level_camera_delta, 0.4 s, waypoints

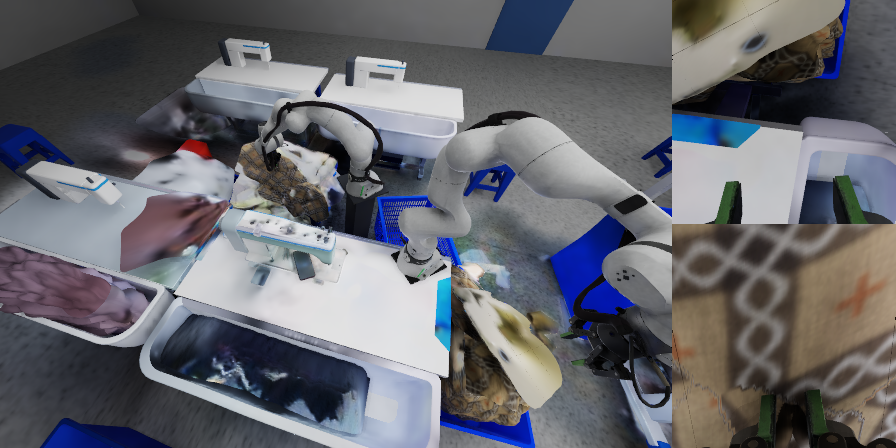R -440 1185 1392, -1 100 1, 71 -1 70, 21. L 582 666 112, -1 100 0, -9 0 -100, 55. Camera 1078, 0 80 60, 100 0 0

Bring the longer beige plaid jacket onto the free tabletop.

R502463499513500514480 L500500500
